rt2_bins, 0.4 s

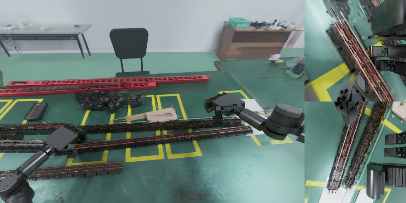R 590 -334 126, 0 1 -100, -99 16 0, 79, tips -59 -48 147, -82 -138 145, -58 -157 143, -6 -90 64. L 476 400 20, -4 0 -100, 100 9 -4, 32, tips -59 88 124, -64 135 125, -32 135 120, -11 105 32. Base. Camera 57 1 696, 75 0 -66, 0 -100 0

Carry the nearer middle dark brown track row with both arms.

0 125 141 127 127 128 128 89 128 128 128 128 128 128 128 128 128 128 128 128 125 128 134 129 129 128 255 128 128 128 128 128 128 128 128 128 128 128 128 128 128 128
